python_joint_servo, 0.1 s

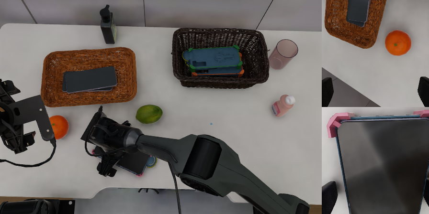R joints 66 142 -106 -4 62 3, 180 123 13, -2 -3 -100, 92 -38 -1, 99. L joints 6 59 -46 0 58 75, 227 328 241, 41 5 -91, -85 -33 -40, 99. Camera 3 1 907, 35 0 -94, 2 -100 1
right.servo_j([1.159, 2.470, -1.848, -0.062, 1.079, 0.054])
right.gripper.move(0.099)
left.servo_j([0.102, 1.021, -0.798, 0.005, 1.013, 1.315])
left.gripper.move(0.099)

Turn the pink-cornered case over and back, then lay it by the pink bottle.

right.servo_j([1.150, 2.469, -1.848, -0.063, 1.073, 0.054])
right.gripper.move(0.100)
left.gripper.move(0.100)
